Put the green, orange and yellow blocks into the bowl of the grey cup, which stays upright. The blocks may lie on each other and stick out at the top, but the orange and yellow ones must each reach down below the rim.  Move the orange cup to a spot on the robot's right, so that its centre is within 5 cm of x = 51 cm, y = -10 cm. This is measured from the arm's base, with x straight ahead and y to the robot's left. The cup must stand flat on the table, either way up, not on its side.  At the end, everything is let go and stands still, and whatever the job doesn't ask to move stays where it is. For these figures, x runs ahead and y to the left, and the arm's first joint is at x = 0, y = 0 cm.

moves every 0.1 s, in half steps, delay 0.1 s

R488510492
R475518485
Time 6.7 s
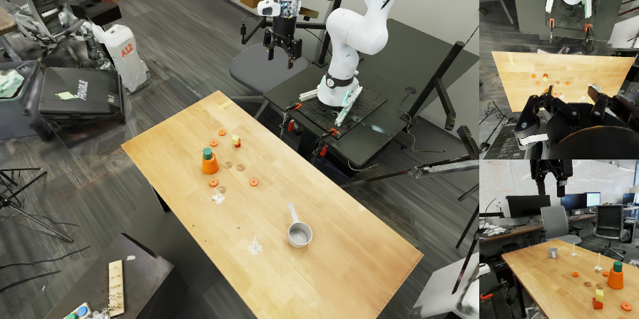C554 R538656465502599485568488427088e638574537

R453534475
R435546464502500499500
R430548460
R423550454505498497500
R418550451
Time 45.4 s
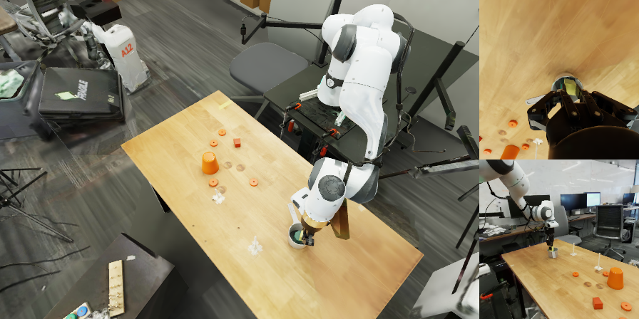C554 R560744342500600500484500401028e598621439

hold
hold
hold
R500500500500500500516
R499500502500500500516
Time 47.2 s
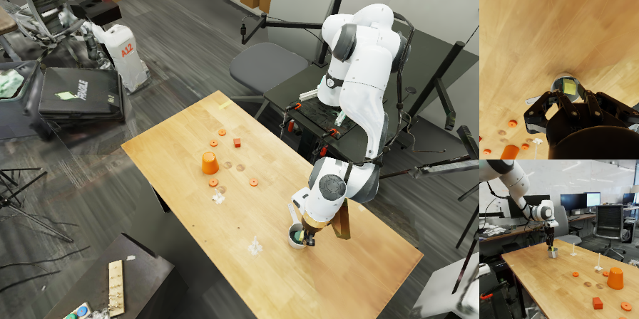C554 R560742341501600500484500401044e598619440

R478424556502498501500
R470434581
R468448595502494499500
R467462605502492499524
R466472609500490500524
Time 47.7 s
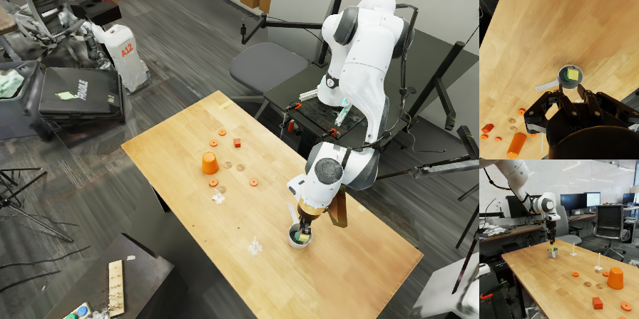C554 R555731348501600501483501402046e597610445

R468478603498490501521
R466482603498488501512
R465484604498488501500
R467484599498488501500
R464486600495488503500
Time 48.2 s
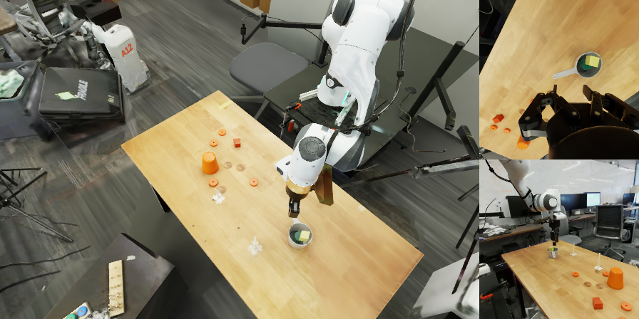C554 R547728364502600502485502401069e595600452

R464488600495488503500
R465488596495488503500
R465490598495486503500
R463490598495486503500
R464490594495486503500
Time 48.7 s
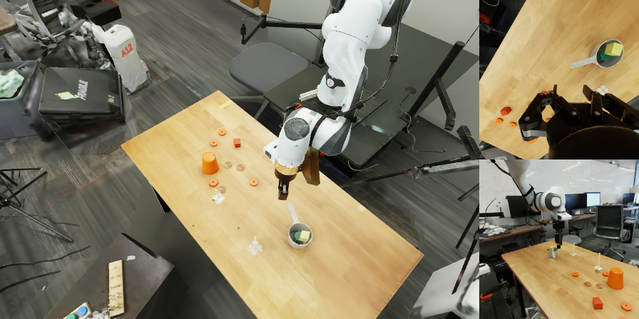C554 R540727380502600502489502401069e592593459

R461490595497488503500
R461490597497486503500
R462490593495486503500
R462490593495486503500
R461490595495488503500
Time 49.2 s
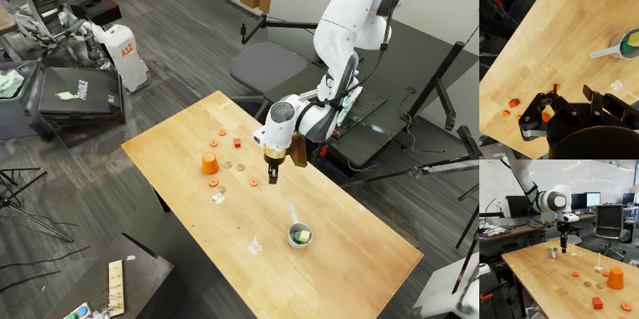C554 R531727396502600502494502400069e590588466

R463490591495488503500
R463488591495488503500
R463488591495486505500
R464488587495486505500
R463490589495488505500
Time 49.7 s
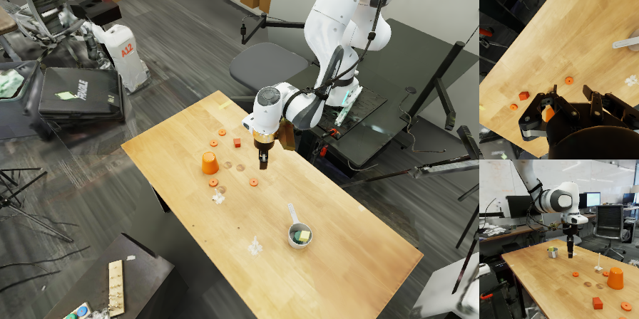C554 R523727412502600502498502400069e587585472

R463490591495488503500
R463492589495488503500
R461494589495488505500
R459496590495488505500
R462496585495488505500
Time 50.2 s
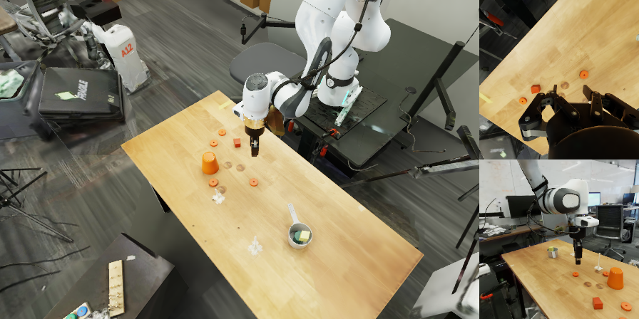C554 R516727428502600502502502400069e584583478

R462500585495488503500
R462504585495488505500
R463506581495490505500
R463514581495490505500
R461522581495492505500
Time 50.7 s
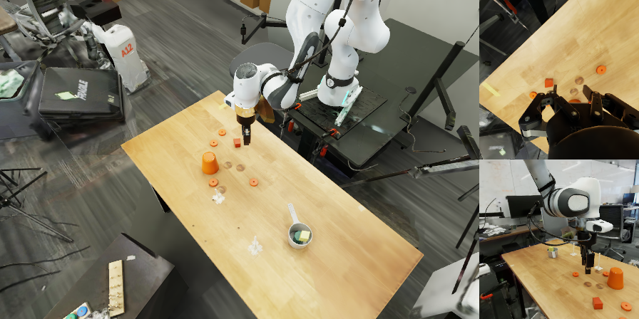C554 R508729444502600502507502400069e580582482

R463528575495492505500
R465544567495492503500
R468554556497492503500
R471560544497494503500
R473556532496494505500
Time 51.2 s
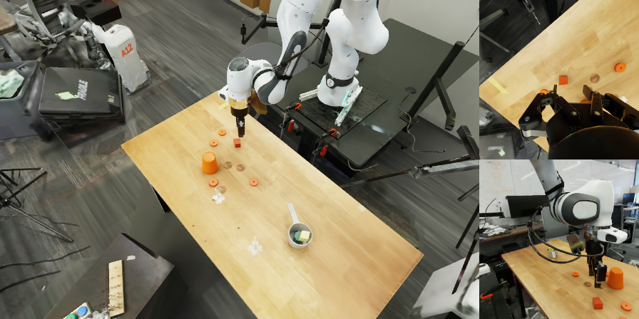C554 R502734458503600502510502400069e575584485

R476550520495494505500
R476542510495494505500
R478536504496496505500
R479532502496496505500
R482526499496496505500
